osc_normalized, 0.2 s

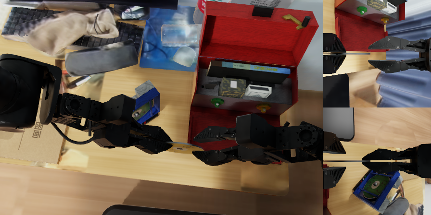R 296 -26 182, 1 67 -74, 100 -2 0, 26. L 299 57 164, -1 -76 -65, -100 1 0, 4. Camera 155 49 835, 33 4 -94, 11 -99 0

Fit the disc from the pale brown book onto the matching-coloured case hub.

[0.019, 0.045, -0.055, 0.000, -0.010, -0.002, 0.71, 0.000, 0.000, 0.000, 0.000, 0.000, 0.000, 1.00]
